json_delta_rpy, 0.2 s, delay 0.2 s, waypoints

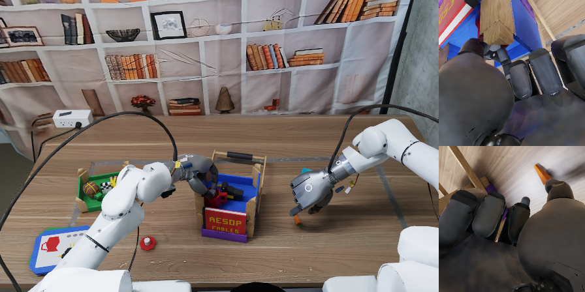R 479 -214 68, 33 2 -94, 4 -100 0, 32, tips -61 -143 232, -59 -184 231, -28 -136 138, -7 -141 132, 7 -152 120. L 498 50 151, -5 -26 -96, 99 -12 -2, 13, tips -59 156 217, -61 178 218, -32 148 126, -15 158 120, 5 162 111. Camera -182 47 963, 73 -2 -68, -4 -100 -1

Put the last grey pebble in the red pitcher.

{"right": {"position": {"x": 0.9, "y": 3.1, "z": -10.2}, "rotation": {"roll": -0.2, "pitch": -0.7, "yaw": 2.1}, "grip": 0.35, "index": {"index_x": 0.1, "index_y": 0.2, "index_z": 0.0}, "middle": {"middle_x": 0.0, "middle_y": 0.0, "middle_z": -0.1}}, "left": {"position": {"x": 0.3, "y": 0.1, "z": 0.5}, "rotation": {"roll": 0.0, "pitch": -0.1, "yaw": 0.0}, "grip": 0.11, "middle": {"middle_x": 0.0, "middle_y": 0.0, "middle_z": -0.1}, "ring": {"ring_x": 0.0, "ring_y": 0.1, "ring_z": -0.1}}}
